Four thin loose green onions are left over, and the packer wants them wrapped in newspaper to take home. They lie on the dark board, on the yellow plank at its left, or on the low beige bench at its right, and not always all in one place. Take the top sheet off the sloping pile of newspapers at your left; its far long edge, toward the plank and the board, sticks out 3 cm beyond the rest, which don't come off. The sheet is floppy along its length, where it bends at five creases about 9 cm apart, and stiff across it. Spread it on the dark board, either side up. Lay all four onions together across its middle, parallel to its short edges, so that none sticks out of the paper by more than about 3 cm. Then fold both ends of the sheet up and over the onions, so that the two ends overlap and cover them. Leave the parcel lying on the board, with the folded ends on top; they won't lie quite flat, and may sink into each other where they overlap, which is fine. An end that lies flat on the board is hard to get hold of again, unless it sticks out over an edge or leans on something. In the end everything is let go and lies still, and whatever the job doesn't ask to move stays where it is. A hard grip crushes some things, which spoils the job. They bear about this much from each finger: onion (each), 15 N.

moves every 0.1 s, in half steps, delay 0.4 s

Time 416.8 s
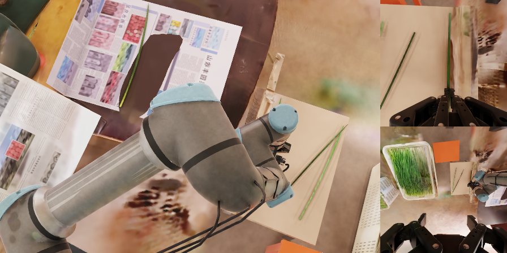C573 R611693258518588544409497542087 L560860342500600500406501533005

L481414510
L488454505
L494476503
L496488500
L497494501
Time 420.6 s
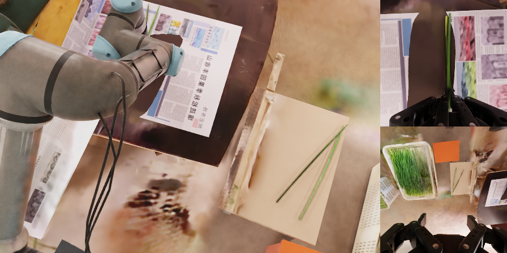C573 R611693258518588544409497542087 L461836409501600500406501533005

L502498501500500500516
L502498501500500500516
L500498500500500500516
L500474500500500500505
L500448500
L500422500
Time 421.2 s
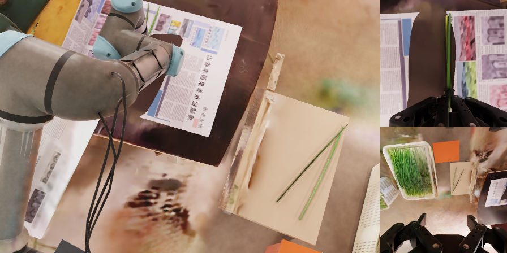C573 R611693258518588544409497542087 L461836409501600500406501533011

L500406500
L498424499
L498444499
L498468499
L498482499
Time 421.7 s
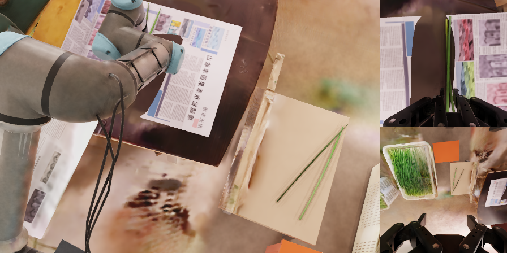C573 R611693258518588544409497542087 L461831409500600499406501533021

L498490499
L498494499
L500496500
hold
hold
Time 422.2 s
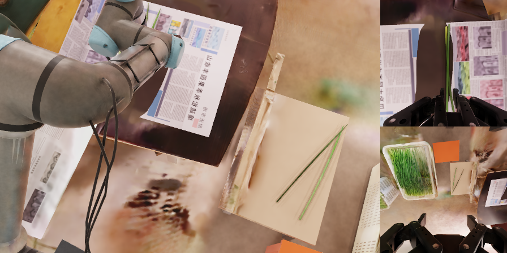C573 R611693258518588544409497542087 L461824409500600500406501533021

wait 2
L521502500
L579504495500506500500
L667508483500514500500
L769512461500522500500
L739514462500520500500
L812518428500524500500
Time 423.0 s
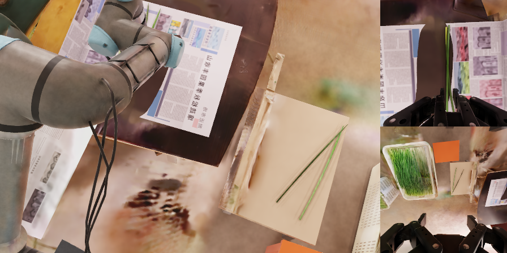C573 R611693258518588544409497542087 L462823409501600500406501533021

L738514439500518500500
L810518395500524500500
L738514411500518500500
L810518358500526500500
L739516381500520500500
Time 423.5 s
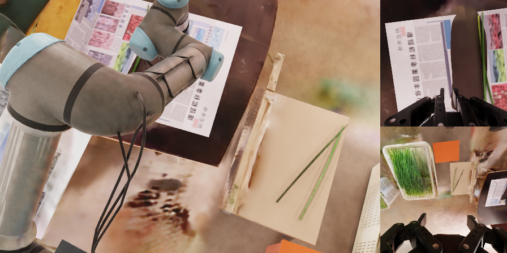C573 R611693258518588544409497542087 L494824405501600500409501542021

L678514407499516502500
L729516355499520502500
L675514384499516502500
L745516316500522500500
L691514349500518500500
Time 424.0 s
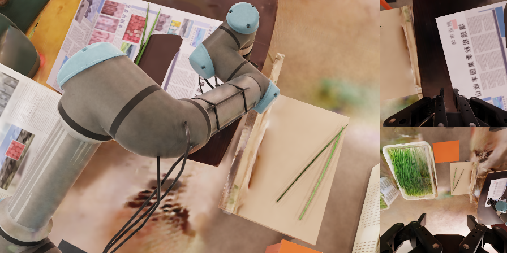C573 R611693258518588544409497542087 L535825389501600500414501552021

L728518297500522500500
L671514340500516500500
L685516307500518500500
L671516303500518500500
L632514343500514500500
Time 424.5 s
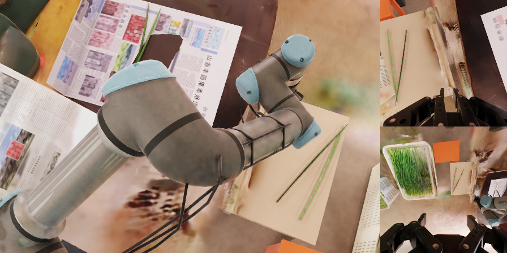C573 R611693258518588544409497542087 L566827368501600500420501560021

L603512370499512502500
L562510416499508502500
L536508449
L519506472
L509506484
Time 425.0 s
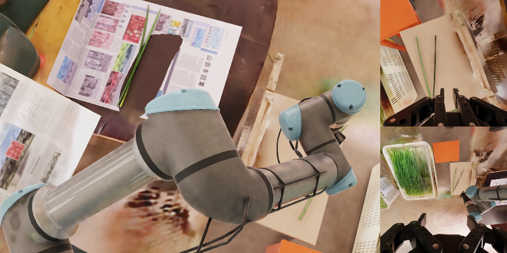C573 R611693258518588544409497542087 L592828342501600500426501567021

L504506493
L502506497
L500504500
hold
hold
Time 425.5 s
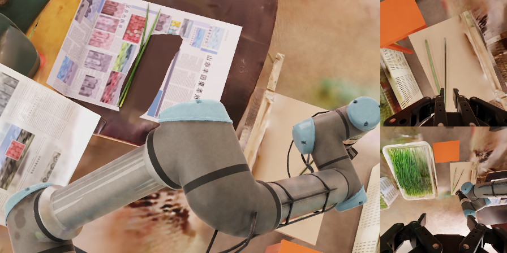C573 R611693258518588544409497542087 L599829333501600500428501569021

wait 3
L503546502
L508650502
L505752499
L504732498
L494726494
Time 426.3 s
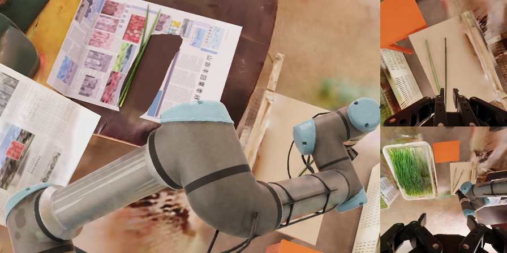C573 R611693258518588544409497542087 L599829333500600499428501569021

L492656493
L494600494
L496554495
L499526497
L501510498
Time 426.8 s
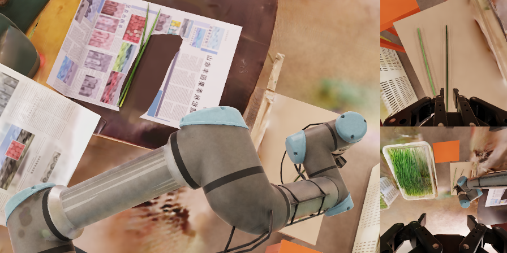C573 R611693258518588544409497542087 L599858333500600499428501569021

hold
L503492499
L502490501
L502490501
L502490501
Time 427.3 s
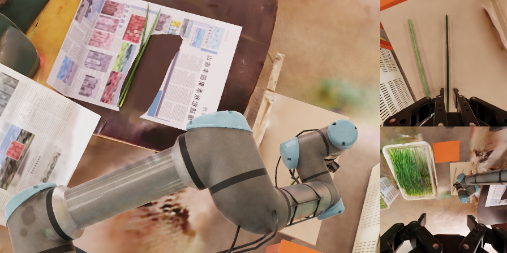C573 R611693258518588544409497542087 L598868333500600499428501569021

L502490501
L500492500
hold
hold
hold
hold
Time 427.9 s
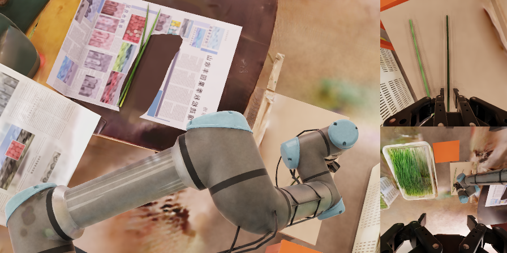C573 R611693258518588544409497542087 L599868333500600499428501569021

hold
L502506501
L502514501
L500518500
L500518500
L498514499
L498510499
L498508499
L498506499
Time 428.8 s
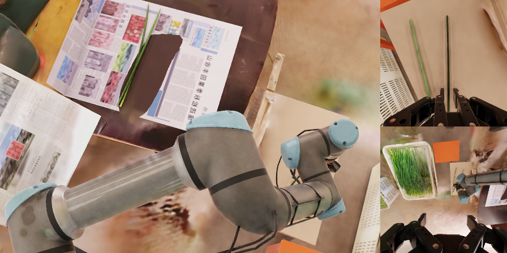C573 R611693258518588544409497542087 L599868333501600499428501569021

L500506500
hold
hold
hold
L500500500502498501485
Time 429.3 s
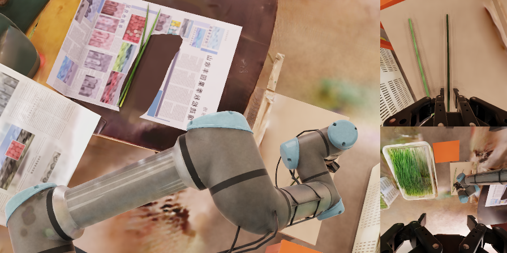C573 R611693258518588544409497542087 L599869333500600499428501569021

L498498499502498501485
L497498501502498501485
hold
hold
hold
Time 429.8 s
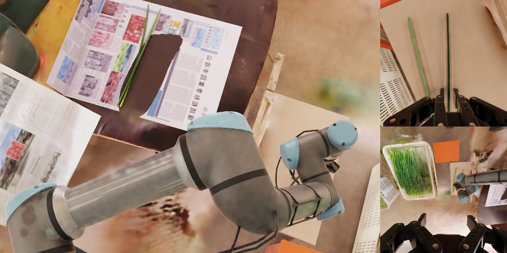C573 R611693258518588544409497542087 L599869333500600500428501569021

hold
L502496501
L503496499
L503498499
hold
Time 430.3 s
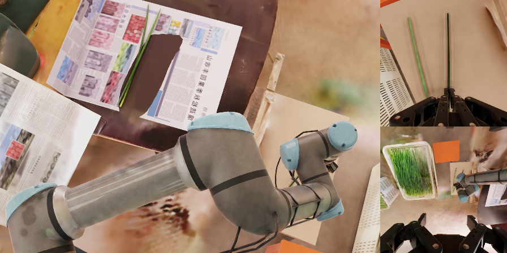C573 R611693258518588544409497542087 L598870333500600500427500568006

L503500499498498499500
L502500501498486499500
L502500501498470499500
L502500501500452500500
L501502503500438500500
L500502500500430500500
L500502500500428500500
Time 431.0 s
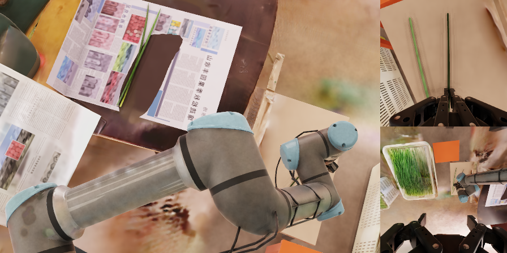C573 R611693258518588544409497542087 L598869332500600500426500567006

L499502502500434500500
L499502502500448500500
L497502501500464500500
L497502501500478500500
L497502501500488500500
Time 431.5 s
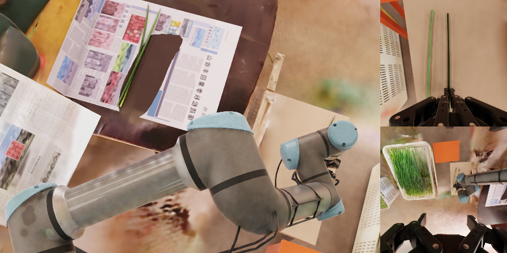C573 R611693258518588544409497542087 L599869333500600500409500542006

hold
hold
hold
L500502500500500500515
L500500500500500500515
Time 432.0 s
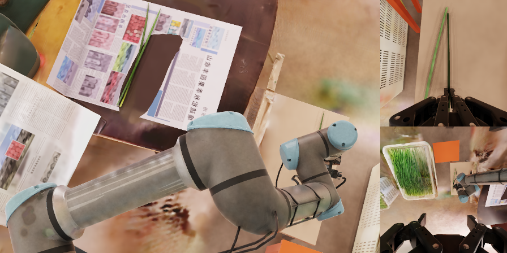C573 R611693258518588544409497542087 L599869333501600500403501524006

L500500500500502500515
L500500500500502500515
hold
hold
hold
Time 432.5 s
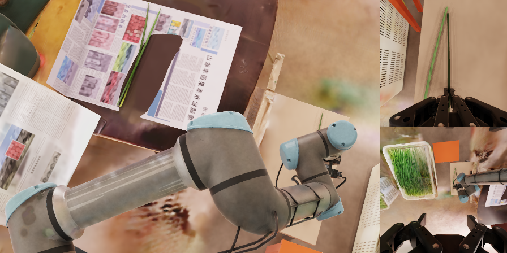C573 R611693258518588544409497542087 L599869333501600500403501523012

hold
L498502499500500500484
L498502499500500500484
L498502499500498500484
hold
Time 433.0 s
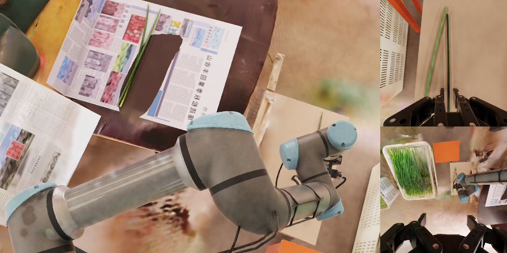C573 R611693258518588544409497542087 L599869333501600500403501524021

hold
hold
hold
hold
hold
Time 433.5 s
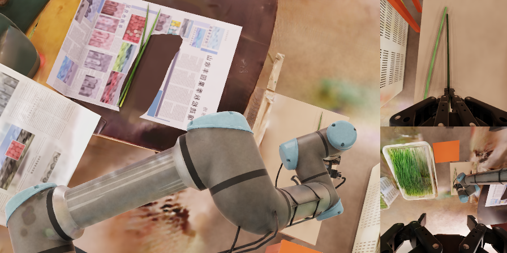C573 R611693258518588544409497542087 L598869333501600500403501523006

hold
L492480509
L469426533
L434354563
L394286589
L403314576
L377294577
L370304566
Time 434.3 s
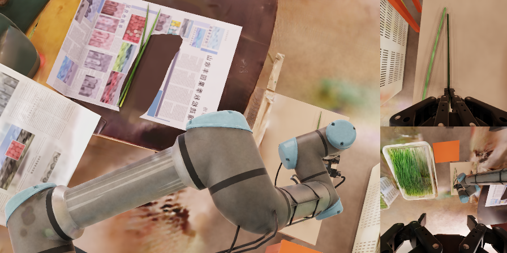C573 R611693258518588544409497542087 L597867334500600500403501523006

L380330553
L409376538
L441422522
L468456512
L485478505
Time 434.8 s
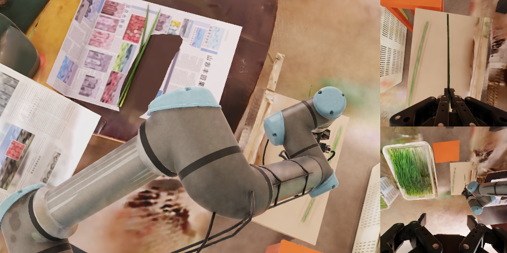C573 R611693258518588544409497542087 L581838345500600500403501523006

L494490503
L502498501
L505504499
L507506500
L508508498
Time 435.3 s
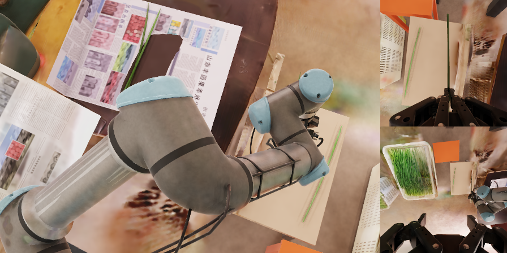C573 R611693258518588544409497542087 L571825349501600500403501523006

L505508499
L504508498
L501506498
hold
hold
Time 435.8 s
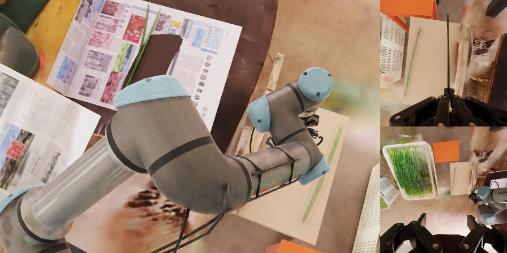C573 R611693258518588544409497542087 L572824349501600500403501523006

hold
hold
hold
L484500516
L446504557
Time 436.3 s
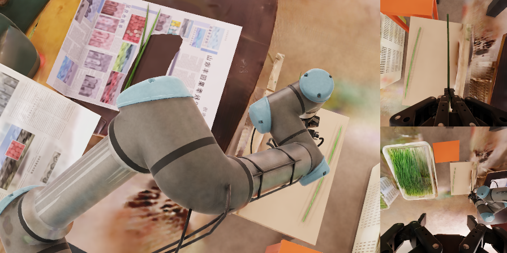C573 R611693258518588544409497542087 L572825349501600500403501523006

L389512616
L318518677
L337518655
L276526685
L324520637
L261526662
L310520621
L243526643
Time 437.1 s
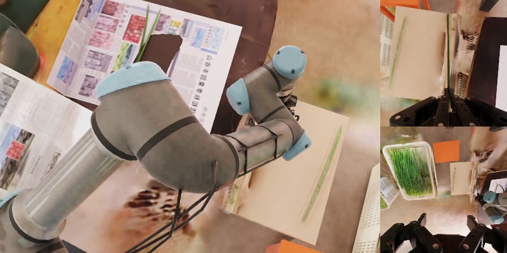C573 R611693258518588544409497542087 L555827366501600500403501523006

L298520606
L239526617
L297520584
L248524588
L307518562
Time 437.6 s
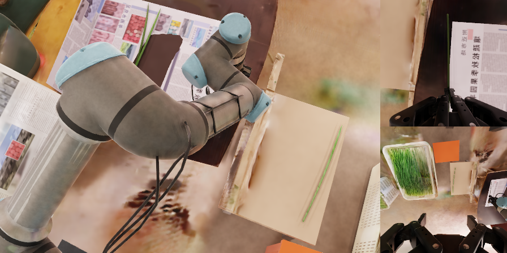C573 R611693258518588544409497542087 L524830389501600500403501523006

L279520560
L280520549
L307518539
L359514525
L411510514
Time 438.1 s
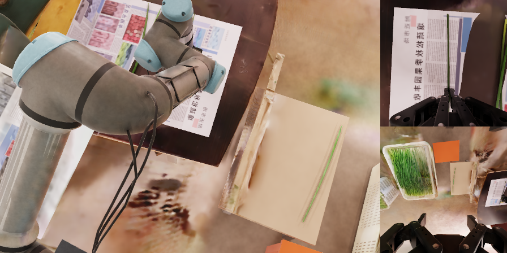C573 R611693258518588544409497542087 L490833403501600500403501523006

L453506505
L478504501
L491502499
hold
L507500500
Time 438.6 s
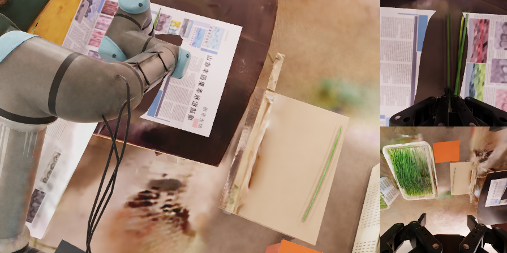C573 R611693258518588544409497542087 L465835408501600500403501523006

L510500499
L510500499
L509498501
L504498500
hold
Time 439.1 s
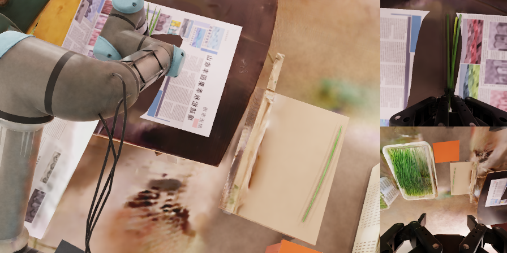C573 R611693258518588544409497542087 L462835409501600500403501523006

hold
hold
hold
L499498502500500500516
L499498502500502500516
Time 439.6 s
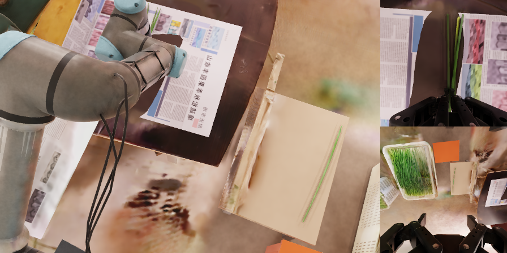C573 R611693258518588544409497542087 L463835408501600500403501523006

L499498502500502500516
L500498500500502500516
L500474500
L500450500
L500426500
L499412497
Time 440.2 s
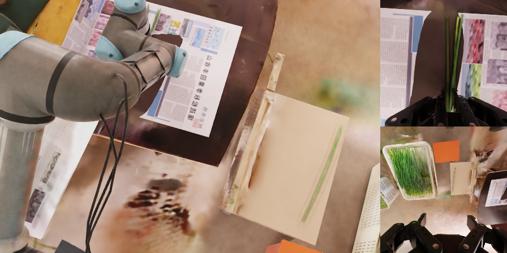C573 R611693258518588544409497542087 L463835408501600500403501523019

L499428497
L499450497
L499470497
L501486498
L501494498
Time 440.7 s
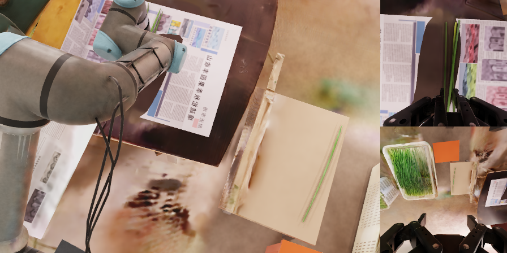C573 R611693258518588544409497542087 L463828409501600500403501524021

hold
hold
hold
hold
L517502498
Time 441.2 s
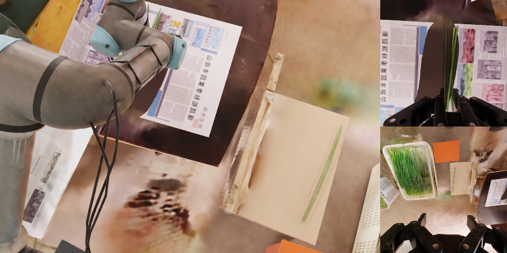C573 R611693258518588544409497542087 L463823408501600500403501524021

L564504497
L636506488500504500500
L723510474500506500500
L808516446500510500500
L762514450500510500500
L813516417500512500500
L733514431500508500500
L792516389500510500500
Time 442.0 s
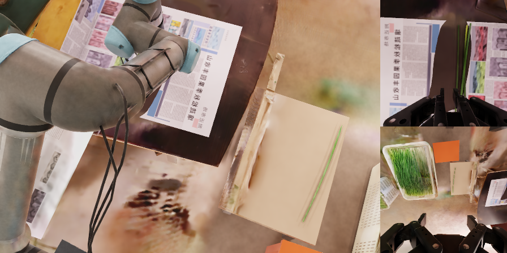C573 R611693258518588544409497542087 L477823407501600500403501525021

L723514409499508502500
L784516359499510502500
L718514386499508502500
L773516330500510500500
L708514364500508500500
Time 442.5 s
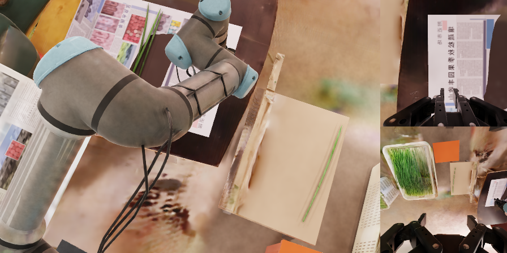C573 R611693258518588544409497542087 L520824397501600500405501530021

L751516308500510500500
L689514348500508500500
L721516297500510500500
L665514341502508501500
L685516302502508501500
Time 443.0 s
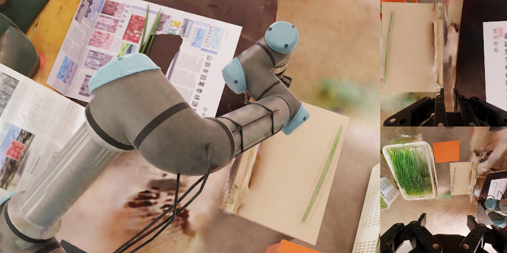C573 R611693258518588544409497542087 L557826377501600500406501534021

L635514349501506503500
L643514324499506502500
L630514326499506502500
L609512346
L577510387
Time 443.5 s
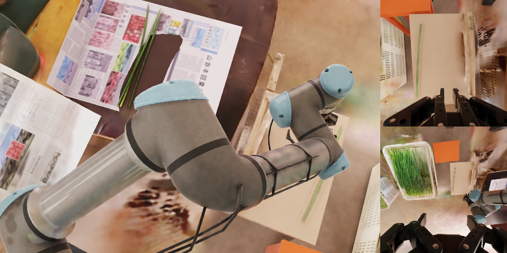C573 R611693258518588544409497542087 L587827350501600500408501538021

L545508429
L524506463
L511506481
L504506493
L500504500
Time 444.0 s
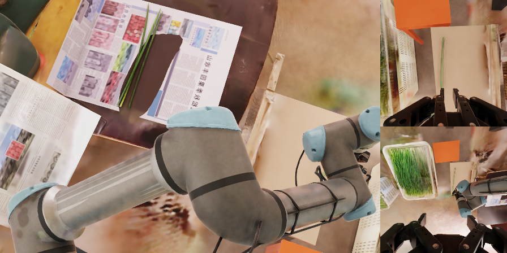C573 R611693258518588544409497542087 L605828327500600500409500541021

L497502505
L496500507
L495500509
L496500507
L497500505
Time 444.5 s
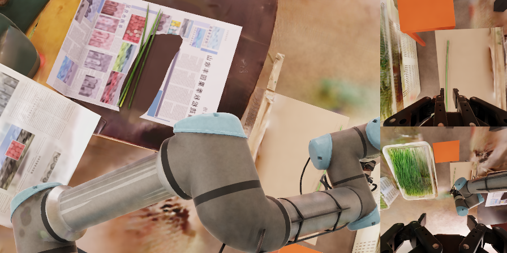C573 R611693258518588544409497542087 L608829323500600500409500541021

hold
hold
hold
hold
hold
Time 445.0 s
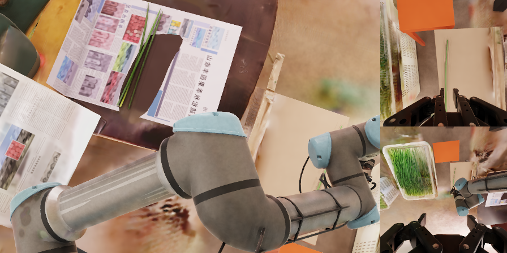C573 R611693258518588544409497542087 L607829324500600500409500541021

L508544502
L515648506
L515752511
L511732509
L502728508
L497658505
L495602504
L496556502
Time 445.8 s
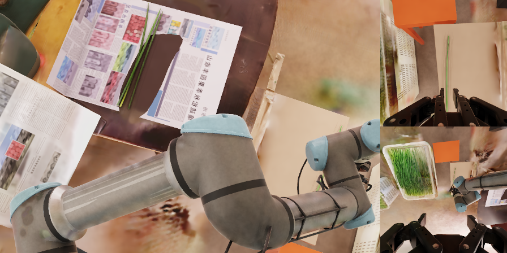C573 R611693258518588544409497542087 L609843324500600500409500541021

L497528501
L499514502
L500506500
hold
hold
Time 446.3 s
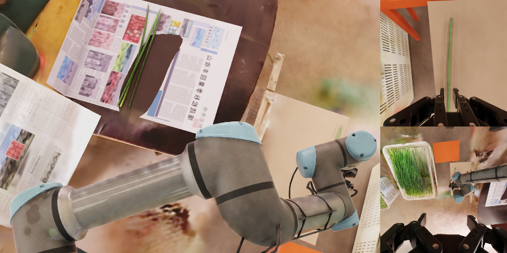C573 R611693258518588544409497542087 L608866325500600500409500541021

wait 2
L500502500
L500508500
L500512500
L500512500
L500510500
L500506500
hold
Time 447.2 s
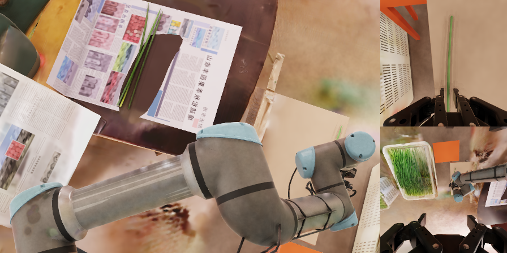C573 R611693258518588544409497542087 L608868325500600500409500541021

hold
hold
L500498500500502500486
L500498500500502500486
L500498500500502500486
